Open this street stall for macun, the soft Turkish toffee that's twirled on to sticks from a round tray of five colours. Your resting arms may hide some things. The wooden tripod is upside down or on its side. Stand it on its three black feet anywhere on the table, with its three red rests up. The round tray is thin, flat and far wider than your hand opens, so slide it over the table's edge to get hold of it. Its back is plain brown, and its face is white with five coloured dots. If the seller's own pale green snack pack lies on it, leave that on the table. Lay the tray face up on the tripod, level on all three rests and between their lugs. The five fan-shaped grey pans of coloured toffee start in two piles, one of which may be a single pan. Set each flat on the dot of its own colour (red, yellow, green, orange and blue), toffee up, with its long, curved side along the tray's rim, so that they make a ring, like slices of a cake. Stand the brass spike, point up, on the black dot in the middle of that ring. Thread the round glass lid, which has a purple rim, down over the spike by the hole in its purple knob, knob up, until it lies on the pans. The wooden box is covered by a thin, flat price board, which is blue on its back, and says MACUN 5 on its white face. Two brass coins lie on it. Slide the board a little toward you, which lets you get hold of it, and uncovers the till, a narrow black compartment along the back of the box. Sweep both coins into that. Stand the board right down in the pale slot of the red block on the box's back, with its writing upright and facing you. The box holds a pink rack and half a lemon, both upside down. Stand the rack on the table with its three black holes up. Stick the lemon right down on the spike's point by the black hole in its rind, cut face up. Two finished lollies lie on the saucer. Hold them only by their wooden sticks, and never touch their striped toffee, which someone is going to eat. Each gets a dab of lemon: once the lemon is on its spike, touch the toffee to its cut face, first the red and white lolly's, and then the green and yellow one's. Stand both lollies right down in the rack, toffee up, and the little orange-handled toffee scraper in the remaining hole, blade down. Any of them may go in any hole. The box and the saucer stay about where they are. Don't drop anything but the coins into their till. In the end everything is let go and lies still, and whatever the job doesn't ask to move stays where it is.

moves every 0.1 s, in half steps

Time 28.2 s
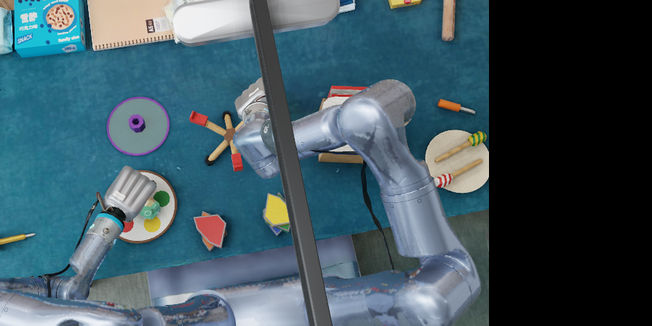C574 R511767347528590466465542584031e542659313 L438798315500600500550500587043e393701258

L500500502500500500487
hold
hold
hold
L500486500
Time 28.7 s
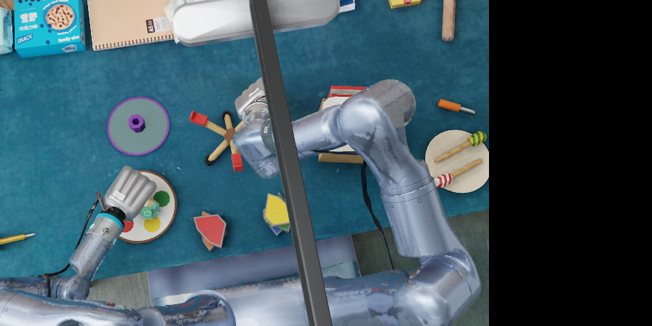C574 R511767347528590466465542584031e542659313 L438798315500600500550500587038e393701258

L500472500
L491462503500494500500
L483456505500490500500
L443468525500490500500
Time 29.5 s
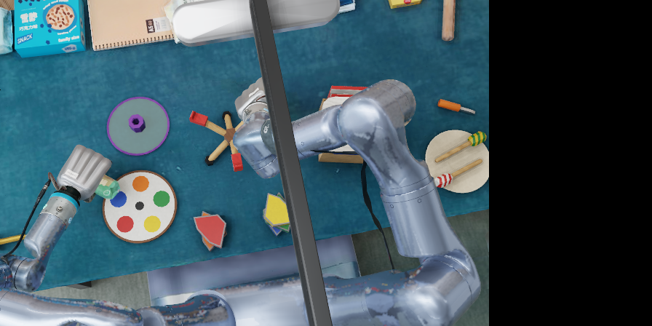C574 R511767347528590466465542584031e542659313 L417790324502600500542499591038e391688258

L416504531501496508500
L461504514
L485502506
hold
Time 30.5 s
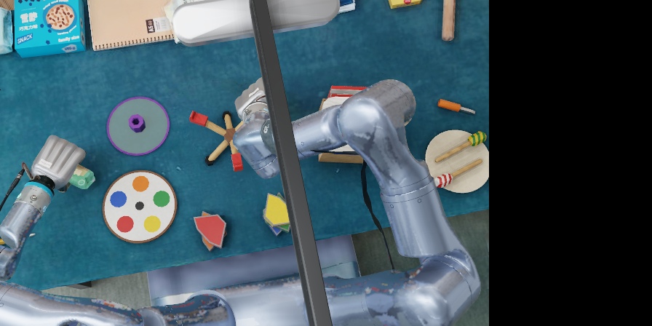C574 R511767347528590466465542584031e542659313 L400792331500600500538500592038e392691262

L443520527502492502500
L467526517502492502500
L491530507
L491526503
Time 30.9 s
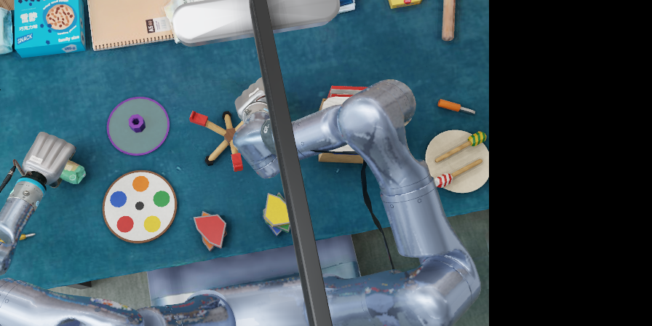C574 R511767347528590466465542584031e542659313 L395797334499600501535499594038e393697264

L494520499
L496516499
L496508499
hold
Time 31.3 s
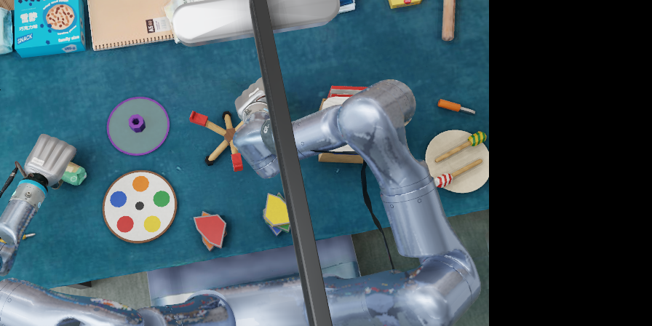C574 R511767347528590466465542584031e542659313 L394800334499600501535499594038e394700264

hold
hold
hold
L500500500498500500536
L500500500498500500536
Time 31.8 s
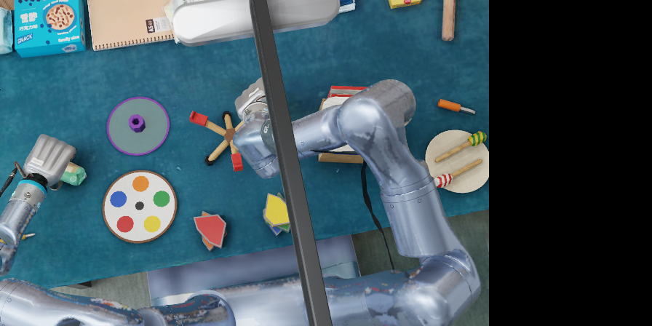C574 R511767347528590466465542584031e542659313 L394800334499600501534500594054e394700264

L500500500500500500518
L500500500500500500506
hold
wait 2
L500486500
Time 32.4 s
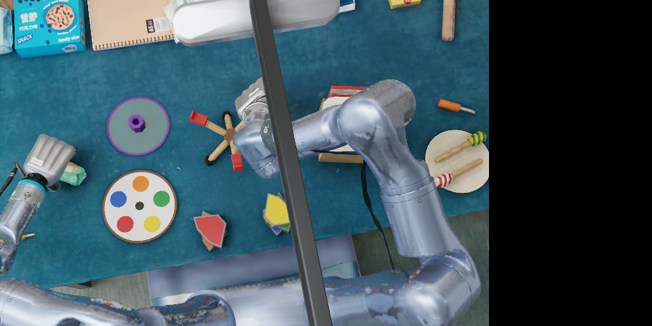C574 R511767347528590466465542584031e542659313 L394800334499600500534500594062e394699264

L500472500
L504456501502504500515
L510446502502512500515
L542454503504530503509
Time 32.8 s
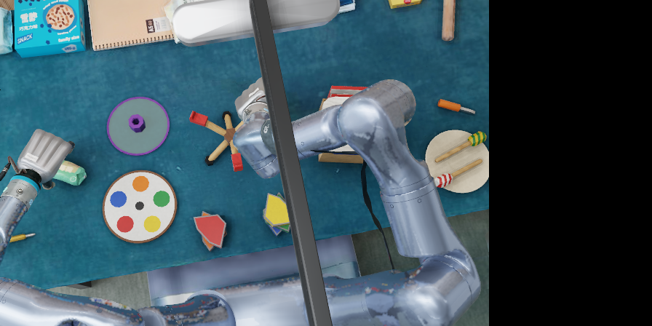C574 R511767347528590466465542584031e542659313 L394792334499600501538500592072e393692263

L568468503507544505505
L593486503508548503500
L597494504507546505500
L601508503507548505500
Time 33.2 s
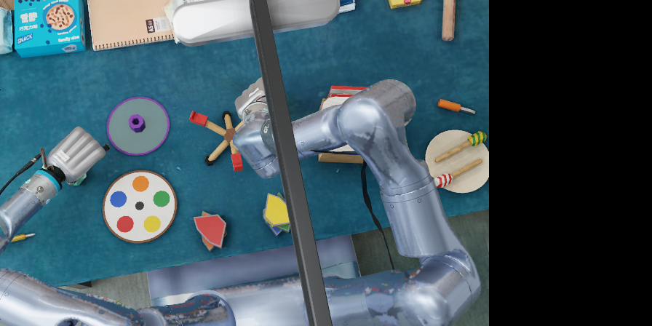C574 R511767347528590466465542584031e542659313 L411788334495600507567498574073e394690268

L599516502508548503500
L577526503509548508500
L556530503509550510500
L530528503507538509500
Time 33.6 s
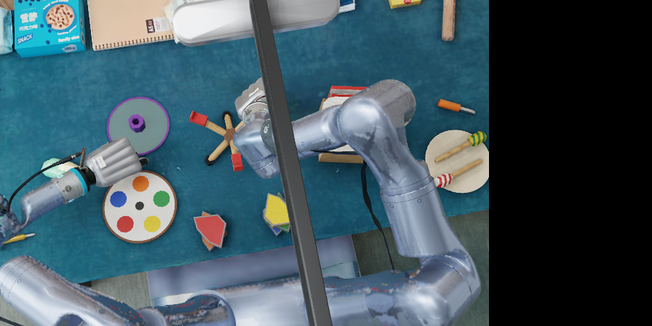C574 R511767347528590466465542584031e542659313 L430793333495599513589498545073e399697276

L509520506507526507500
L499510504503514505500
L497500504
L499498504
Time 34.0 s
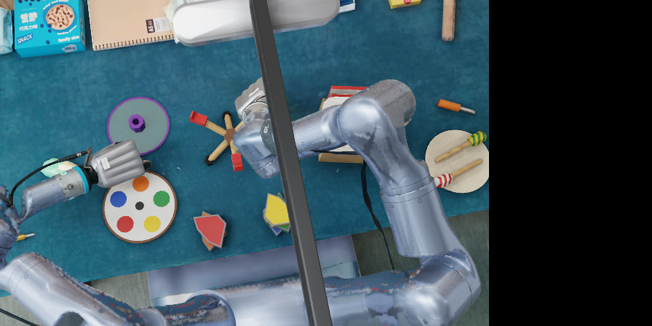C574 R511767347528590466465542584031e542659313 L431796334494598517594500534073e402701279

hold
hold
L500510500
L500522500
L498524500
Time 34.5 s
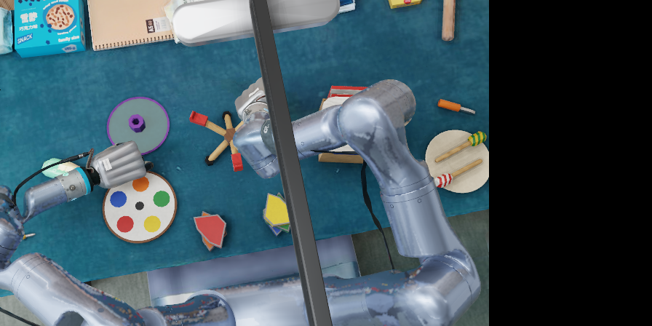C574 R511767347528590466465542584031e542659313 L431799334494598517594500534074e403705278

L496522501
L498516502
L498514500
L498506500
